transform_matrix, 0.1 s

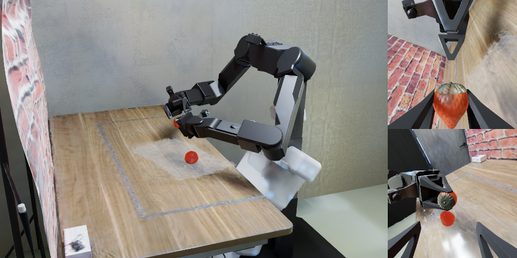R 418 -104 179, 32 94 -14, 85 -35 -39, 74. L 440 -19 167, 30 -94 -14, -43 0 -90, 38. Camera 984 1688 792, -32 -88 -34, -94 34 0
right matrix: 0.419 0.849 0.322 0.418 -0.004 -0.352 0.936 -0.104 0.908 -0.393 -0.144 0.179; gripper: 0.074
left matrix: -0.851 -0.428 0.304 0.440 -0.335 -0.002 -0.942 -0.019 0.403 -0.904 -0.142 0.167; gripper: 0.038

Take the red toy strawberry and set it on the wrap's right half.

right matrix: 0.416 0.854 0.312 0.420 -0.006 -0.340 0.940 -0.099 0.909 -0.393 -0.137 0.179; gripper: 0.075
left matrix: -0.852 -0.428 0.302 0.441 -0.338 0.007 -0.941 -0.018 0.401 -0.904 -0.150 0.164; gripper: 0.000
